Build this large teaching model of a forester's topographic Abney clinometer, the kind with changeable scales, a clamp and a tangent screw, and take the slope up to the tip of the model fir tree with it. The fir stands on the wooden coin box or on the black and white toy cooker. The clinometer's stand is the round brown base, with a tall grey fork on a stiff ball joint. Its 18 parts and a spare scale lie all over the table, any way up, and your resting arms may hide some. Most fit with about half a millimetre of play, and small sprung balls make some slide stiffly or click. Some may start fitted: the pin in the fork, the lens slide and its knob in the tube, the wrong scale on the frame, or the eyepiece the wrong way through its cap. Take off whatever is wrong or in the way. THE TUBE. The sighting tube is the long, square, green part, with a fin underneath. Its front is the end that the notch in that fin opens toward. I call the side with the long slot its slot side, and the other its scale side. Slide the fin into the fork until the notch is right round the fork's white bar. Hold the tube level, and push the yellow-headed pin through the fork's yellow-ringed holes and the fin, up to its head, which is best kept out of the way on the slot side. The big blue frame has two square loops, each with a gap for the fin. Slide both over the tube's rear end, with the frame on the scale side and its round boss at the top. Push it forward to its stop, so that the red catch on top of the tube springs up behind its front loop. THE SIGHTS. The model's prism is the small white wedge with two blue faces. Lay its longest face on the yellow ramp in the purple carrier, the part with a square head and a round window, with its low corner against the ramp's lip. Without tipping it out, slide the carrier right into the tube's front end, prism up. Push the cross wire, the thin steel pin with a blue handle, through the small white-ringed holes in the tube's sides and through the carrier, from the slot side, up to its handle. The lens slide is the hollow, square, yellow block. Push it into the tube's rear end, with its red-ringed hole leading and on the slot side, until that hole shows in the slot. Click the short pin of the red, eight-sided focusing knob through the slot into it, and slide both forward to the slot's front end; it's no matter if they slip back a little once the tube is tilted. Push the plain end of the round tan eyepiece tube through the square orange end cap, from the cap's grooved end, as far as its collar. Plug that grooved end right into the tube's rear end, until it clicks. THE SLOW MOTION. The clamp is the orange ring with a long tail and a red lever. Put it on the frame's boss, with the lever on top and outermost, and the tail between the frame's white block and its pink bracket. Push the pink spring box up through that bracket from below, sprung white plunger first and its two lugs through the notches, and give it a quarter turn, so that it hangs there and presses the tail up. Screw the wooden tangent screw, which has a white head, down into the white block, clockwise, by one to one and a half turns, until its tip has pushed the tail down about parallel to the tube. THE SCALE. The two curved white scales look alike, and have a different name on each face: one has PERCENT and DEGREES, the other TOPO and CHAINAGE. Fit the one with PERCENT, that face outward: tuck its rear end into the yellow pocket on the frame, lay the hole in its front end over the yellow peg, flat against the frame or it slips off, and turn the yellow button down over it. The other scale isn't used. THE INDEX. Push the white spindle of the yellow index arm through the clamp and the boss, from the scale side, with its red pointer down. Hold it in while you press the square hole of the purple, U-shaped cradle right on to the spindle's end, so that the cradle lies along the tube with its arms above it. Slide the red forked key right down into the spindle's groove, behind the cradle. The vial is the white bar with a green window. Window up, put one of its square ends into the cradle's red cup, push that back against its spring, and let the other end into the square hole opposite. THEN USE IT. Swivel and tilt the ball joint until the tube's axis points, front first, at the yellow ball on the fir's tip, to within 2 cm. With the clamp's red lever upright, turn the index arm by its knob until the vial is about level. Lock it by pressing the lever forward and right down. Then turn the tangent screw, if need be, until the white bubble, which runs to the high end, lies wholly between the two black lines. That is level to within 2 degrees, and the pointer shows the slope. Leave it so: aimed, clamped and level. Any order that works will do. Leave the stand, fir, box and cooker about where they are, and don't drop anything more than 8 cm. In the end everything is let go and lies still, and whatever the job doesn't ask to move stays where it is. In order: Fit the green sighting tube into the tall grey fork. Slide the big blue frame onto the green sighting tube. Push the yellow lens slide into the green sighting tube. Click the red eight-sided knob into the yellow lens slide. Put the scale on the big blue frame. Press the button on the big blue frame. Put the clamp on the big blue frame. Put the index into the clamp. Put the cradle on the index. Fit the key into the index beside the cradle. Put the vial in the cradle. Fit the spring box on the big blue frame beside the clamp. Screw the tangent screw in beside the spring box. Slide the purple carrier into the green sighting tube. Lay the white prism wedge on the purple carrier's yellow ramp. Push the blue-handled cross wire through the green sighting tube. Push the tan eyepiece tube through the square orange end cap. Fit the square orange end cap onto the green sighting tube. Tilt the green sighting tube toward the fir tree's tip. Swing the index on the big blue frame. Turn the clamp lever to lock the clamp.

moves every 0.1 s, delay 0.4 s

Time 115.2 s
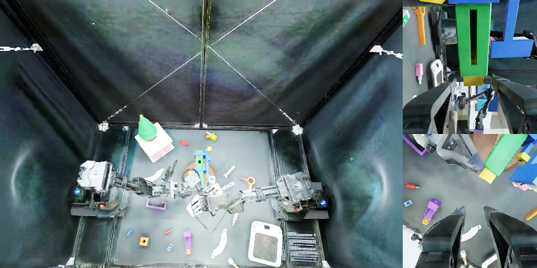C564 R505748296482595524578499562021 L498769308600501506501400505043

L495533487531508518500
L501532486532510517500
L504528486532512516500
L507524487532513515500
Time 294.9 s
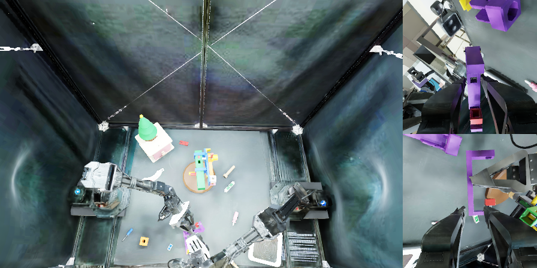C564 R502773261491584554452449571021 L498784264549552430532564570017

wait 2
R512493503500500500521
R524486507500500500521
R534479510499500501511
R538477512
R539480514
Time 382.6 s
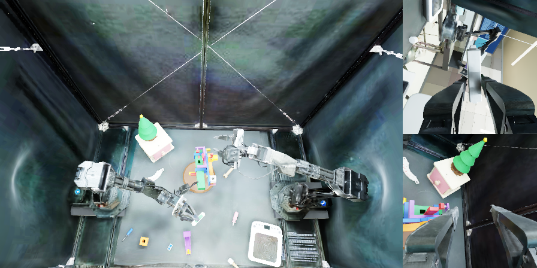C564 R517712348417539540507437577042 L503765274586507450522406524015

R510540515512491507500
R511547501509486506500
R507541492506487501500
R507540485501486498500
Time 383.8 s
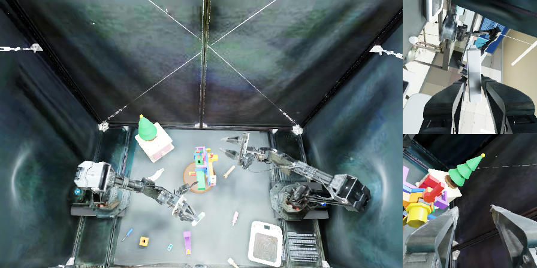C564 R526735350403511519504424565042 L503765274586507450522406524015

R503533494495497496500
R501529497495499497500
R501528499495500497500
R501527500495500497500
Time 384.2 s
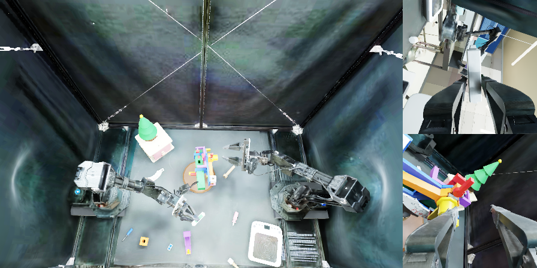C564 R529742345401513510497426567042 L503765274586507450522406524015

R501527500495500497500
R501526501495501497500
R501525501495501497500
R501524500496501497500
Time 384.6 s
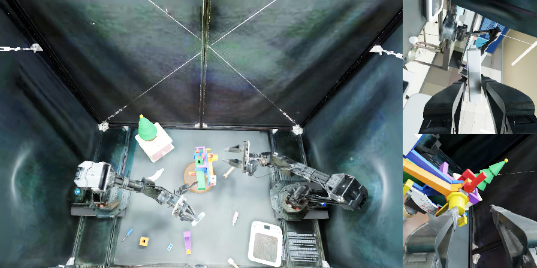C564 R529746344401513509496426567042 L503765274586507450522406524015

R501520498496500497500
R501519498495500497500
R501517499496500497500
R501517498496500497500
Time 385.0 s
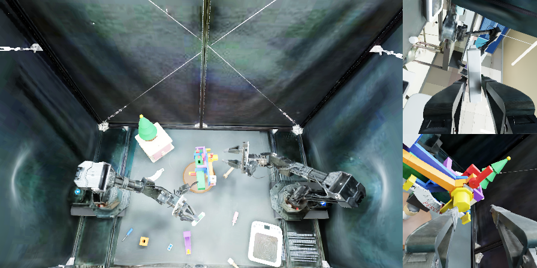C564 R529749345401513509496426567042 L503765274586507450522406524015

R501517499495501497500
R501512499497501497500
R500508499
R500505499
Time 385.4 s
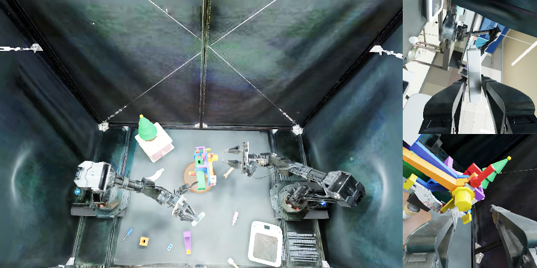C564 R529750345401514509496427568042 L503765274586507450522406524015

R500502498
hold
hold
hold
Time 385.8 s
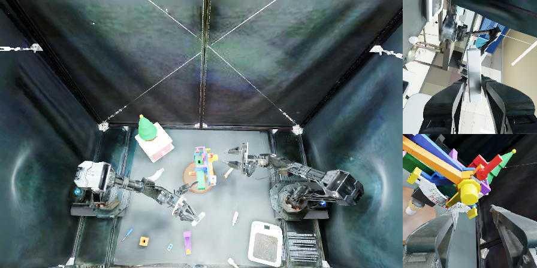C564 R530753345402516510495429570042 L503765274586507450522406524015

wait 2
R492501499500499501500
R486500499
R485500500
R485498503
R487498506
R488497505
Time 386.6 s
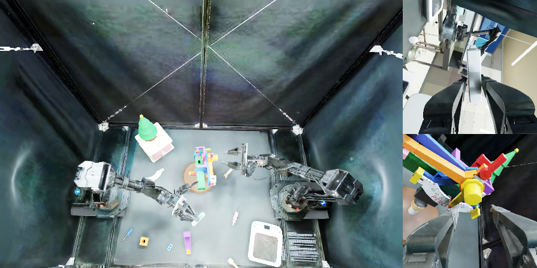C564 R528755344402517508494429571042 L503765274586507450522406524015

R489497506
R489497505
R489496505
R490496504
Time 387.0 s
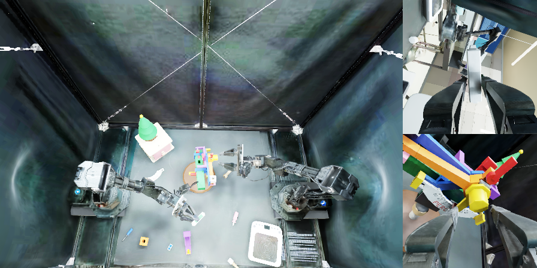C564 R524756344402517508494430571042 L503765274586507450522406524015

R493495503
R496495503
R497495504
R497495504
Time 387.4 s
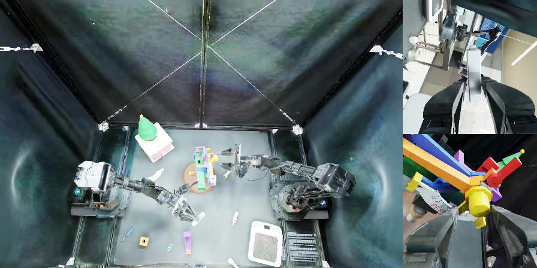C564 R521756344402517508494430571042 L503765274586507450522406524015

R497494504501501501494
R497494503501501501494
R498496503
R499496501
hold
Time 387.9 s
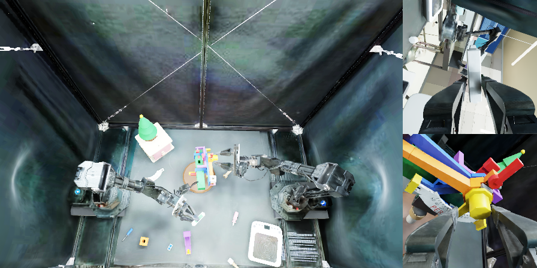C564 R521756345402517508494430571040 L503765274586507450522406524015

hold
R500499501501500500488
R500499500500500500488
R500499501500500500493
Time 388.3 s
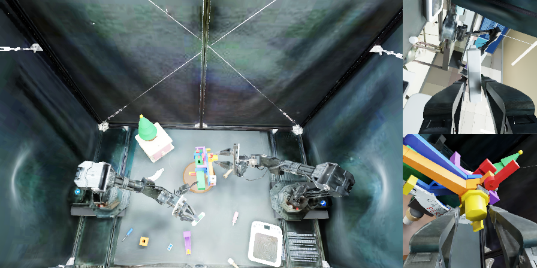C564 R520755345402516509495429571036 L503765274586507450522406524015

hold
hold
hold
R500500500500500500475
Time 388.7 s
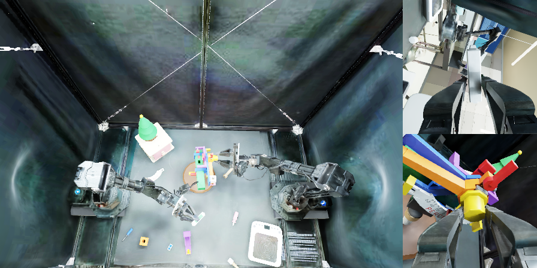C564 R520755345402516509495429570026 L503765274586507450522406524015

R500500499500500500475
R501500500500500500476
hold
hold
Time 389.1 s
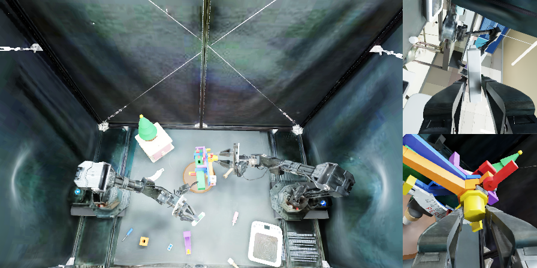C564 R520755345402516509495429570026 L503765274586507450522406524015

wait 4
R499500499498500500490
R498501500495500499490
R498500500496500500490
hold
hold
R499501501
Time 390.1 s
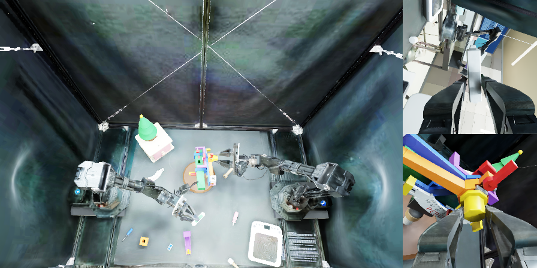C564 R520755345402516509495431572026 L503765274586507450522406524015

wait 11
L500495513501496499490
L499491525502493497490
L496486536503490495490
L494484542503488495490
L493484540503488495490
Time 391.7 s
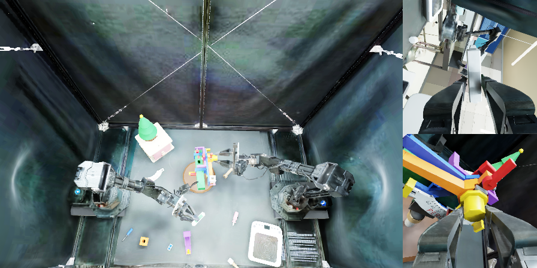C564 R520755345402516508495432573025 L503765274587507450522406524015

L491483539503488495490
L489485539503488496490
L488485541503488496490
L491490529502491497490
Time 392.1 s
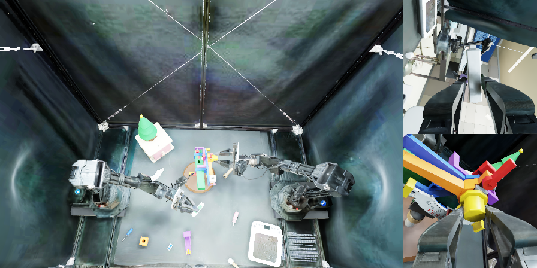C564 R520755345402516508495432573025 L503760287592504462514404523015

L489491528503491498490
L486490530503490498490
L484487538504487497490
L488492528503491498490
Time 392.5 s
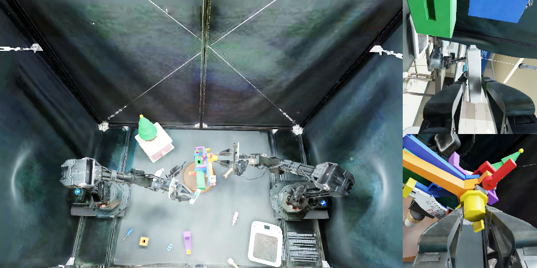C564 R520755345402516508495432573025 L500755300597500475506403522015

L486494527503491498490
L483493530503489498490
L481491534503488498490
L485496538504486499490
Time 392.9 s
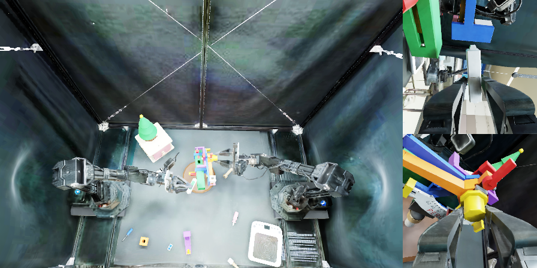C564 R520755345402516508495432573025 L496750310599497486500402519015

L490501541505486501490
L501511539505487504490
L509517534504489506490
L514516526503492506490
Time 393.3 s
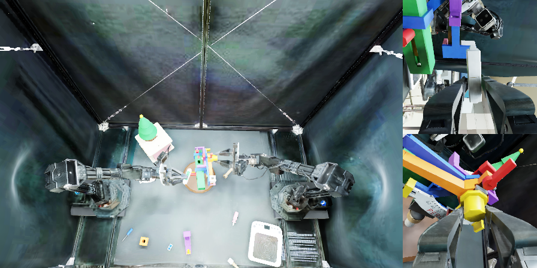C564 R520755345402516508495432573025 L490747321600495499495401514015

L514513522503494504490
L512512520503495504490
L510509518502496503490
L509507514502497503490
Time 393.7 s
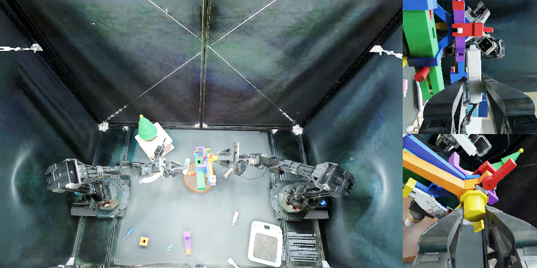C564 R520755345402516508495432573025 L492752332599500512499400509015

L506504511502497501490
L507502507
L508500505
L510498503
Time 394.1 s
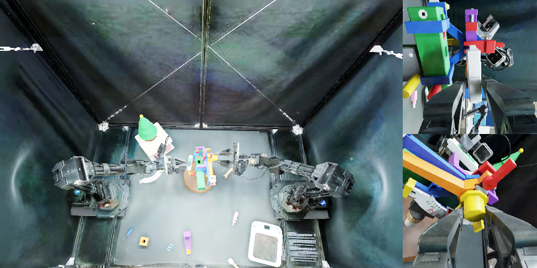C564 R520755345402516508495432573025 L495756337599504516503400507015

L511499503
L511499501
L509499500
L507498498
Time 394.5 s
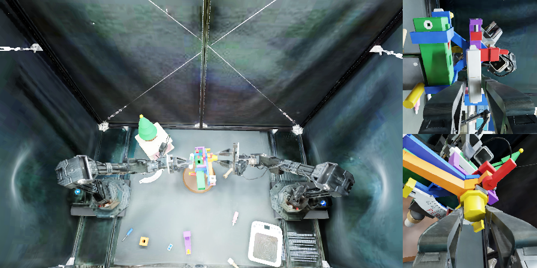C564 R520755345402516508495432573026 L496757339598505518504400506015

L505498498
L504499498
L504498498
L503499498
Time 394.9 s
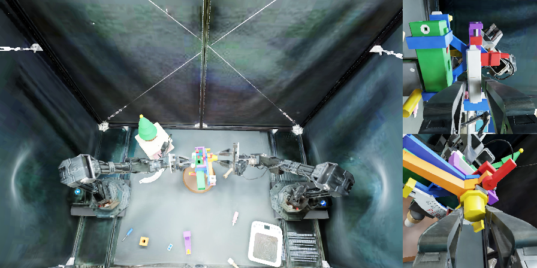C564 R520755345402516508495432573026 L499757340598505519503400506015

L502499499
hold
hold
hold
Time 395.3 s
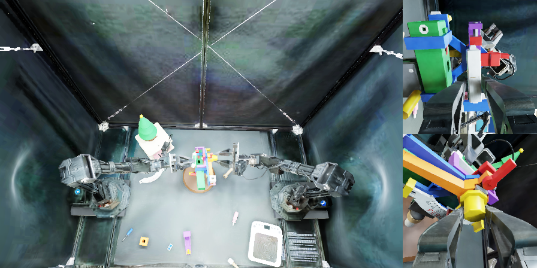C564 R520755345402516508495432573026 L499756340598504518503400506015

hold
L500500499
L501500497
L500500496
L500500496
L501499498500503499490
L501498500500505497490
L501499503500506497490
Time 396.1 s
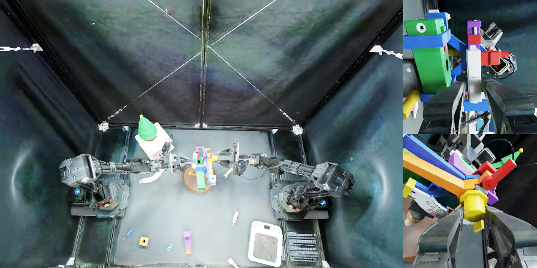C564 R520755345402516508495432573026 L500756339598504518503400505015

L501499504500507496490
L501498505500507496490
L501498505500507496490
L500498504499504498490
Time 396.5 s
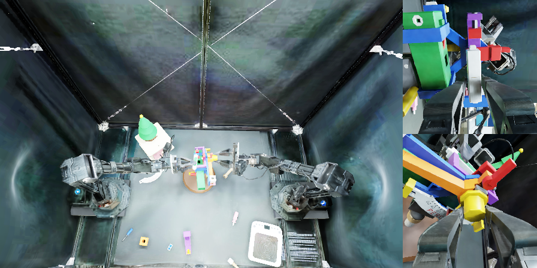C564 R520755345402516508495432573026 L500756338599502512502400505015

L500499504
L500499503
L499499504
L499498504
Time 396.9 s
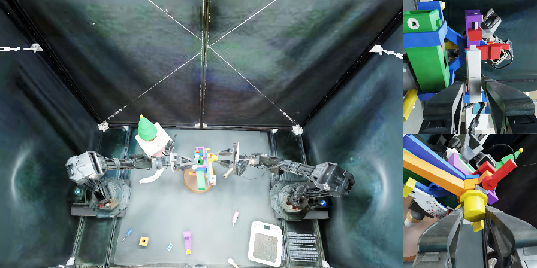C564 R520755346402517509495432573025 L501756338600499504498400504015

L500499503
L500499502
hold
hold
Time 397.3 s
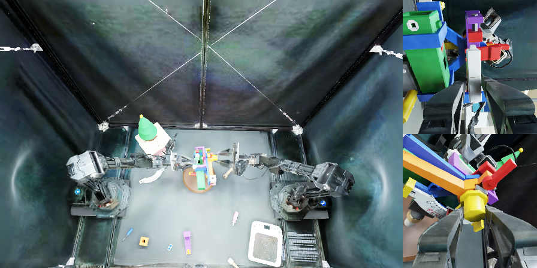C564 R520755346402517509495432573025 L501756338600499503499400505015

L499499503500499499490
L499499504
L499499504500499498490
L500501504
L500501505500499499490
L500501506500498499490
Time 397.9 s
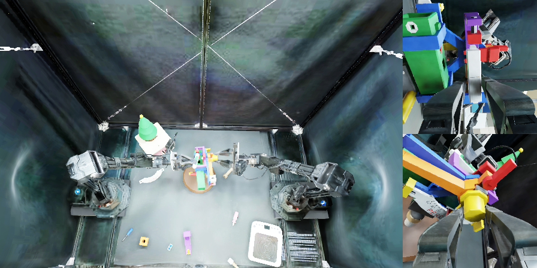C564 R520755346402517509495432573025 L501756339600498504497400505015

L500501507500497500490
L500501507501496500490
L500501508501495501490
L501501508501495501490
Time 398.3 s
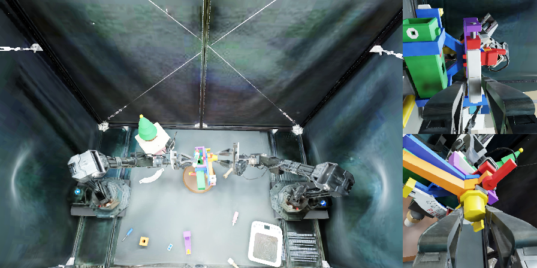C564 R520755346402517509495432573025 L501756341600496505496400506015

L500501506500496500490
L500500503
hold
hold
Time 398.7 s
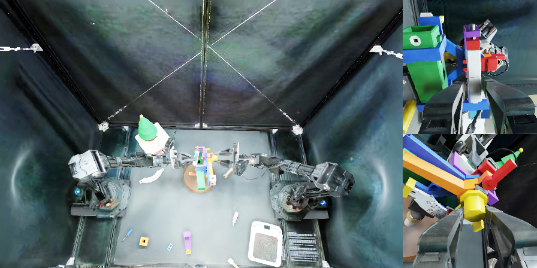C564 R520755346402517509495432573025 L501756343599496510496400506015

hold
hold
hold
hold
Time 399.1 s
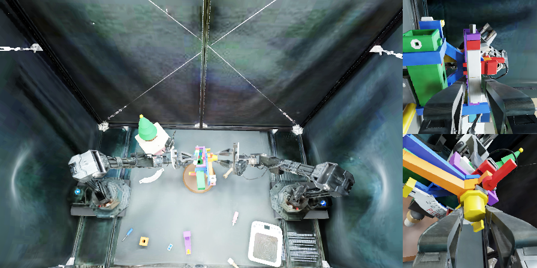C564 R520755346402517509495432573025 L501756343599496511495400506015

hold
L499500502
L501501502501497501490
L502501501501495500490
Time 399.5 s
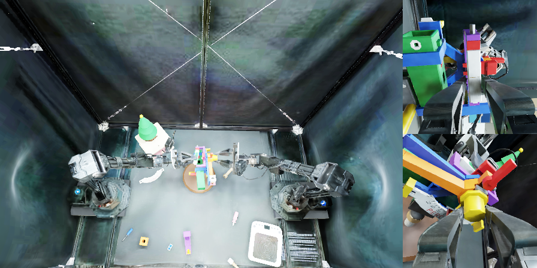C564 R520755346402517509495432573025 L501756344599496512495400506015

L502501501500493500490
L502501500499493500490
L501501500499493501490
L501501500499494501490
L500501500499494501490
L500500500499494501490
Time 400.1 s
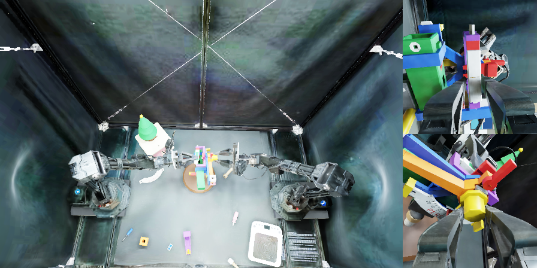C564 R520755346402517509495432573025 L503756344598496519495400504015

L500500499499494501490
L500500499499494500490
L499499500499496500490
hold
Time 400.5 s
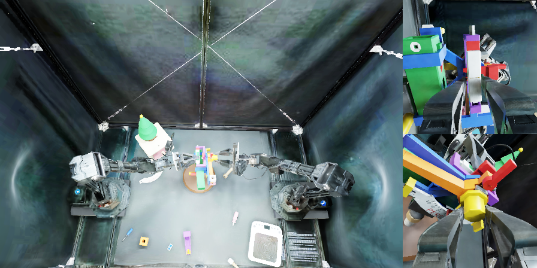C564 R520755346402517509495432573025 L504756345596496526495400504015

hold
L498499500
L498499500
L498499500
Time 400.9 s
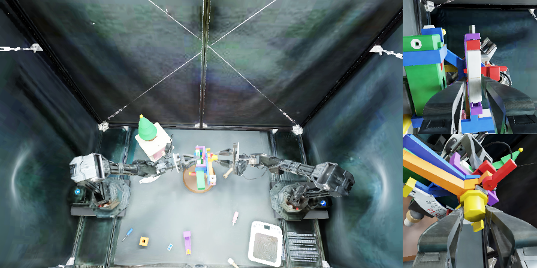C564 R520755346402517509495432573025 L504756344595497531495400504015

L498499500
hold
hold
hold
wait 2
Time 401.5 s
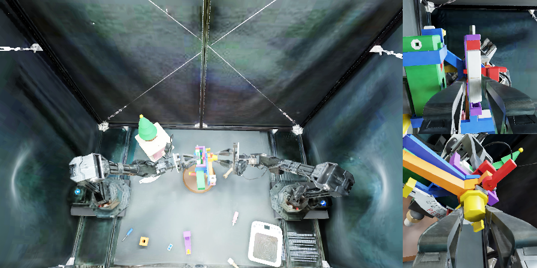C564 R520755346402517509495432573025 L504756344595497531495400504015

L500501500501501499490
L500500500501502499490
L500501502
L499502504
L500502501
L500502499
